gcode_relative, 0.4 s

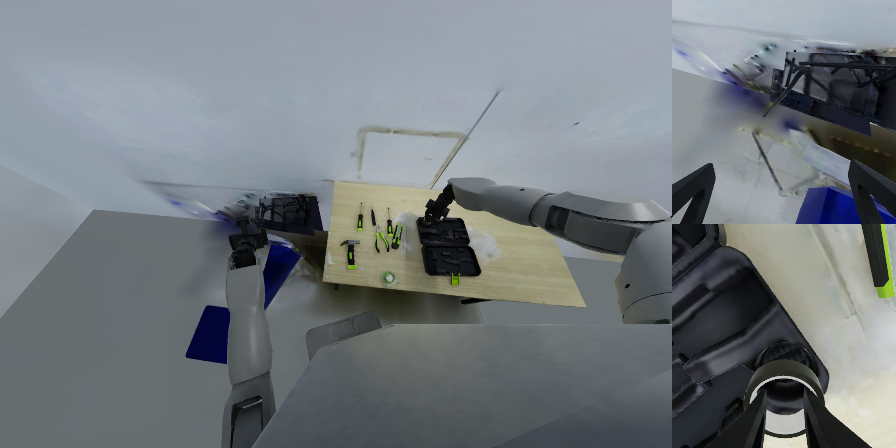R 503 -536 80, -11 14 -98, 79 61 0, 25. L 592 301 187, 77 11 -63, 1 -99 -16, 89. Base. Head -15 62. Camera 172 41 911, 45 -12 -88, -26 -97 0

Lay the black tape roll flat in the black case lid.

T1 G91 G1 X1.7 Y2.1 Z-13.2 A0.2 B-0.3 C0.1 S44.5
T2 G91 G1 X0.0 Y0.0 Z0.0 A0.0 B0.0 C0.0 S88.9
